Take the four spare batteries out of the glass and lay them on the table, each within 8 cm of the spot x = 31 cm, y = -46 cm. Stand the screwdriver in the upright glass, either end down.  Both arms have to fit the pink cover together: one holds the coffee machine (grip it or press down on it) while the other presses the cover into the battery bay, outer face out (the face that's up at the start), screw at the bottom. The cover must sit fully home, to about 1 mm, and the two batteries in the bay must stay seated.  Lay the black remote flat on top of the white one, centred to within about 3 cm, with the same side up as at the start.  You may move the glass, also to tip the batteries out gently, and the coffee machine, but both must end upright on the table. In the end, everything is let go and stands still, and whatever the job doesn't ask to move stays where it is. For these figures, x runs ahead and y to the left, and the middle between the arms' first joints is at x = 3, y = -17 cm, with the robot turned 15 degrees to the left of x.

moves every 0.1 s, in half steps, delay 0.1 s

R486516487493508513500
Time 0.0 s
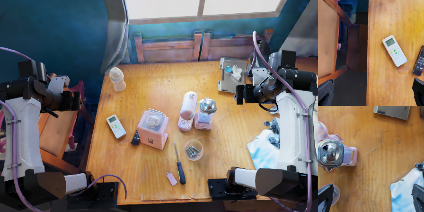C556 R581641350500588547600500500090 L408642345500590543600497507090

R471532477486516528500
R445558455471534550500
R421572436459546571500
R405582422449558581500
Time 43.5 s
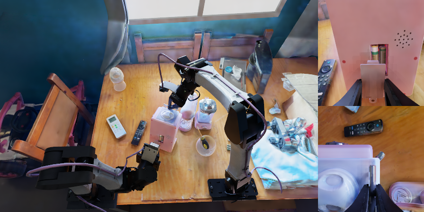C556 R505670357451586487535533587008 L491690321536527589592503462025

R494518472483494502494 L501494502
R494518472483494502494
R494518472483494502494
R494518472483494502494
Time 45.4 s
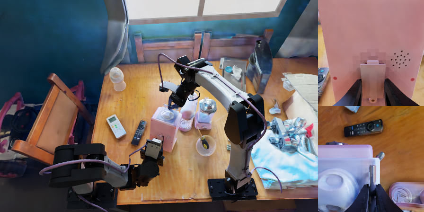C556 R505670357451586487535533587008 L495687325536521591593496464025

R494518472483494502494 L499512498498502505500
R494518472483494502494 L496512497498502505500
R494518472483494502494 L496512497498500505500
R494518472483494502494 L495512498498500505500
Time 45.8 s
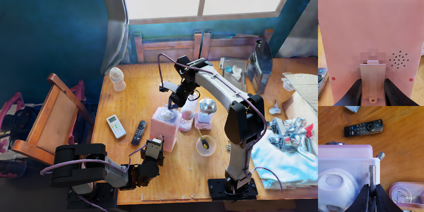C556 R505670357451586487535533587008 L495687325537521591593496463025

R494518472483494502494 L495512498498500505500
R494518472483494502494 L496514497497502506500
R494518472483494502494 L498516496497502506500
R494518472483494502494 L498516496497502506500
R494518472483494502494 L498514496498502508500
R494518472483494502494 L496516497498502508500
R494518472483494502494 L496514497498502508500
R494518472483494502494 L496514497497502506500
R494518472483494502494 L496516497497502506500
R494518472483494502494 L498514496497502506500
R494518472483494502494 L498514496498502508500
R494518472483494502494 L496516497498502508500
R494518472483494502494 L496514497495502507500
R494518472483494502494 L498514496495502507500
R494518472483494502494 L498514496497502506500
R494518472483494502494 L496514497497502506500
R494518472483494502494 L496514497497502506500
R494518472483494502494 L496516497498502508500
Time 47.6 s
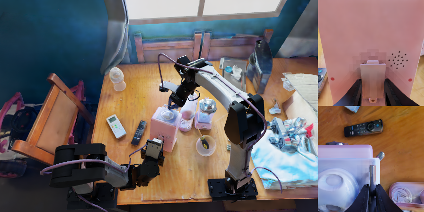C556 R505670357451586487535533587008 L496687325537521590593496463025

R494518472483494502494 L496516497498502508500
R494518472483494502494 L496516497498502508500
R494518472483494502494 L496516497497502506500
R494518472483494502494 L496516497495502507500
R494518472483494502494 L495516498496502509500
R494518472483494502494 L495516498496502509500
R494518472483494502494 L496514497497502506500
R494518472483494502494 L496514497497502506500
R494518472483494502494 L495514498498502508500
R494518472483494502494 L495514498496502509500
R494518472483494502494 L495516498496502509500
R494518472483494502494 L495514498496502509500
R494518472483494502494 L495514498498500508500
R494518472483494502494 L493510495498502508500
R494518472483494502494 L492506489497502506500
R494518472483494502494 L490508485498500508500
R494518472483494502494 L487510484498500508500
R494518472483494502494 L490496490
R494518472483494502494 L492486493501496493500
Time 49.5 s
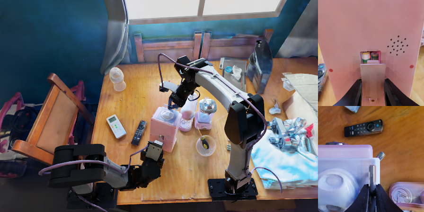C556 R505670357451586487535534587008 L495691324537526589592503461025

R494518472483494502494 L495480498500496488500
R494518472483494502494 L495476498502496487500
R494518472483494502494 L496474500501496486500
R494518472483494502493 L497474499501496486500
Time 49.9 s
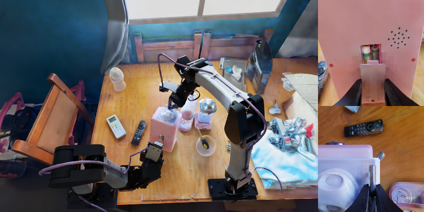C556 R505670357451586487535534587008 L494692323537528589592504461025

R494518472483494502494 L498476501502496487500
R494518472483494502494 L498486501502496492500
R494518472483494502494 L496492502503496496500
R494518472483494502494 L498494501
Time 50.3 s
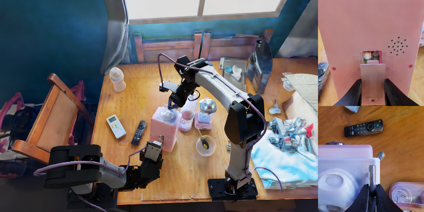C556 R505670357451586487535534587008 L494690323537526589592500461025

R494518472483494502494 L498496501
R494518472483494502494
R494518472483494502493
R494518472483494502494
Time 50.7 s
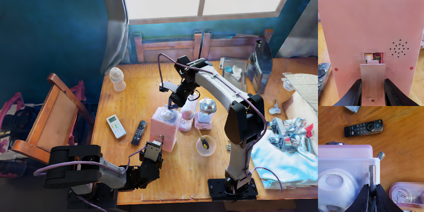C556 R505670357451586487535534587008 L494689323537525590593499462025

R494518472483494502493
R494518472483494502493
R494518472483494502494
R494518472483494502494 L502500504500500500500
R494518472483494502494 L504498507501500497500
R494518472483494502494 L505498509
R494518472483494502494 L507500508
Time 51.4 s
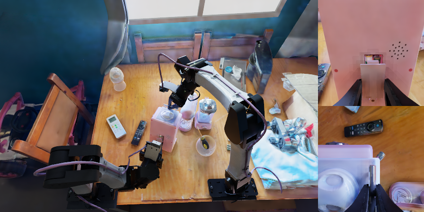C556 R505670357451586487535534587008 L494688323537524590593498463025

R494518472483494502494 L505506509
R494518472483494502494 L505510509
R494518472483494502494 L505510509
R494518472483494502494 L506508506
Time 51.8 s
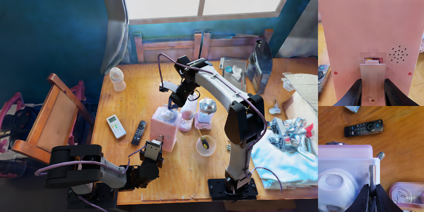C556 R505670357451586487535534587008 L495688324537523590593496463025

R494518472483494502494 L506506506
R494518472483494502494 L506508503
R494518472483494502494 L506508503
R494518472483494502494 L506506503
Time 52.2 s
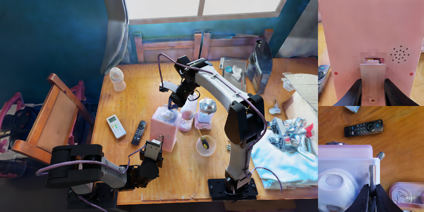C556 R505670357451586487535534587008 L494688324537523590593497463025

R494518472483494502494 L505502502
R494518472483494502494 L505498502
R494518472483494502494 L504498500
R494518472483494502494 L504498500
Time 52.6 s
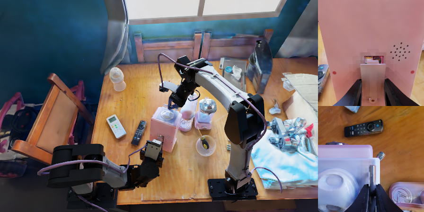C556 R505670357451586487535534587008 L495689324537524590593498462025

R494518472483494502494
R494518472483494502494
R494518472483494502494
R494518472483494502494
R494518472483494502494 L499502503
R494518472483494502494 L501502506
R494518472483494502494 L502502508
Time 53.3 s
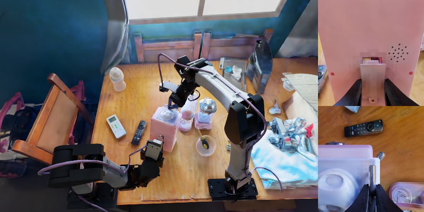C556 R505670357451586487535534587008 L495689324537524590593498462025

R494518472483494502494 L505500509
R494518472483494502494 L505500509
R495518473483494502494 L507500508
R494518472483494502494 L507500508
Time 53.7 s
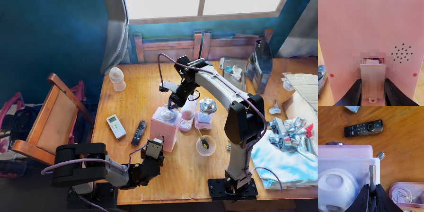C556 R505670357451586487535534587008 L495690326537524590593498463025

R494518472483494502494 L504502507
R494518472483494502493 L504500507
R494518472483494502493 L505502509
R495518473483494502494 L503502505
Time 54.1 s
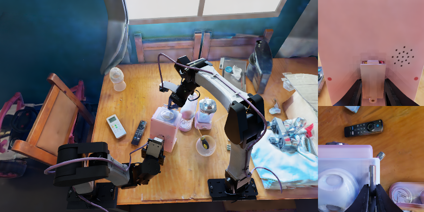C556 R505670357451586487535534587008 L496690327537524590593498463025

R494518472483494502494 L502502504
R494518472483494502494
R494518472483494502494
R495518473483494502494
R494518472483494502494
R494518472483494502494
R494518472483494502494
R494518472483494502494 L501500502498500501512
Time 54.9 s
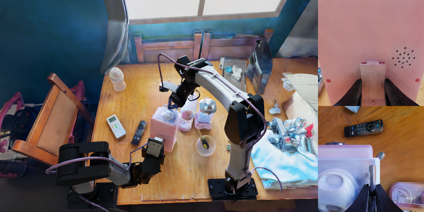C556 R505670357451586487535534587008 L496690327537524590593498463025

R494518472483494502494 L501500502500500500512
R494518472483494502493 L498500501498498501507
R494518472483494502494 L495502503
R494518472483494502494 L495502503
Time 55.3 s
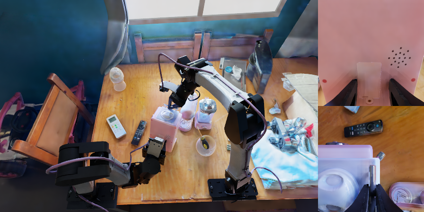C556 R505670357451586487535534587008 L497690327538524589592497461036

R494518472483494502494 L495502503
R494518472483494502494 L491498496
R494518472483494502494 L489496488
R494518472483494502494 L487494484
R494518472483494502494 L485490481
R494518472483494502494 L487490484
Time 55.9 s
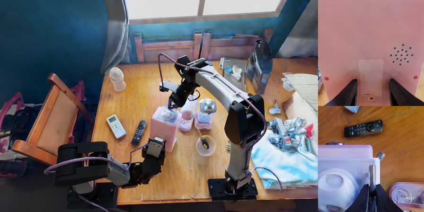C556 R505670357451586487535534587008 L496690327537525589592499462036

R494518472483494502494 L487492489
R494518472483494502494 L486496492
R494518472483494502494 L487496493
R494518472483494502494 L489494492
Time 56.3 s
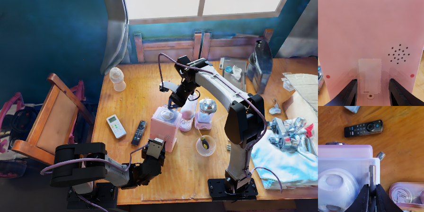C556 R505670357451586487535534587008 L496690326537525589592498462036

R494518472483494502493 L489494492
R494518472483494502494 L490496494
R494518472483494502493 L491500496
R494518472483494502493 L493502499
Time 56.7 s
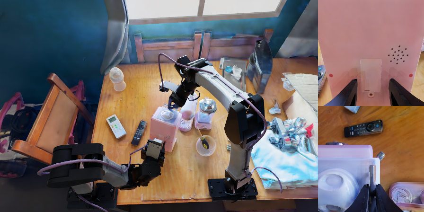C556 R505670357451586487535534587008 L496689325536524590593498463036

R494518472483494502494
R494518472483494502494
R494518472483494502494
R494518472483494502494
R494518472483494502494 L502500499500502500474
